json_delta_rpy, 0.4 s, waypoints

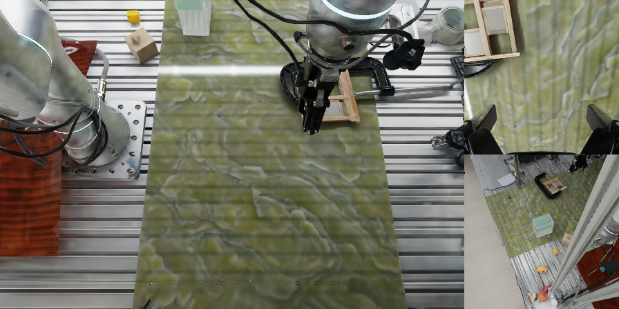R 493 -11 187, -1 -1 -100, -2 -100 1, 93. Camera 348 -346 818, 0 35 -94, 100 1 0

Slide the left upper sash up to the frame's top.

{"arm": {"position": {"x": 13.4, "y": 27.2, "z": -17.9}, "rotation": {"roll": 0.0, "pitch": -0.2, "yaw": 0.6}, "grip": 0.53}}
